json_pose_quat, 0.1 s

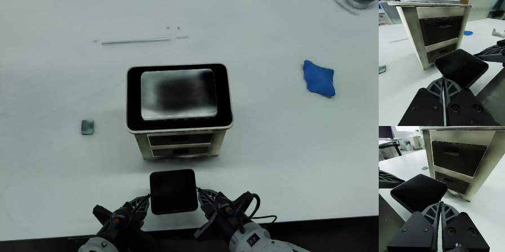R 370 -38 96, 69 46 -56, 56 -83 1, 0. L 362 86 98, 71 -44 -55, -52 -85 1, 0. Camera 216 10 879, 38 -4 -93, -5 -100 2
{"right": {"position": [0.370, -0.038, 0.096], "rotation": [0.134, -0.844, -0.258, -0.451], "gripper": 0.000}, "left": {"position": [0.362, 0.086, 0.098], "rotation": [0.132, 0.847, -0.237, 0.458], "gripper": 0.000}}

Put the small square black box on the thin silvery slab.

{"right": {"position": [0.364, -0.022, 0.162], "rotation": [0.163, -0.833, -0.262, -0.459]}, "left": {"position": [0.359, 0.067, 0.162], "rotation": [0.153, 0.837, -0.245, 0.464]}}
